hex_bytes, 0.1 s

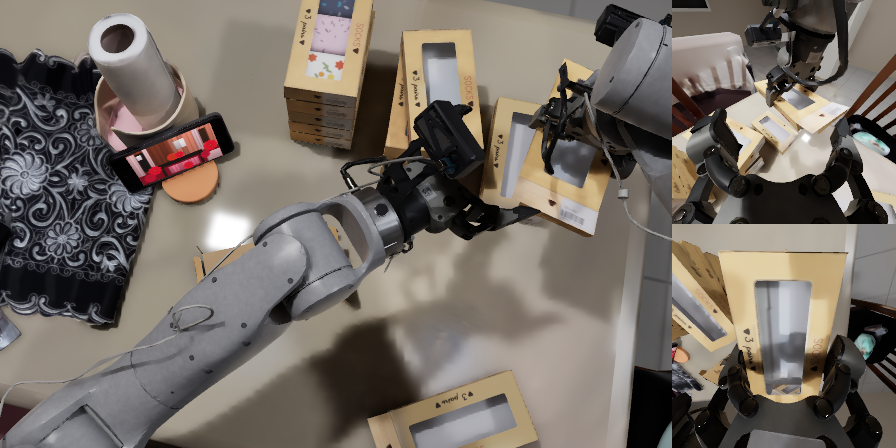R 291 677 278, 9 97 22, 91 1 -41, 107. L 182 618 231, 87 11 49, 49 -6 -87, 121. Camera 884, 0 97 25, 100 0 0

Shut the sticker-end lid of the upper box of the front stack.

81E8018067E180084027B8027FA8208078007FA000
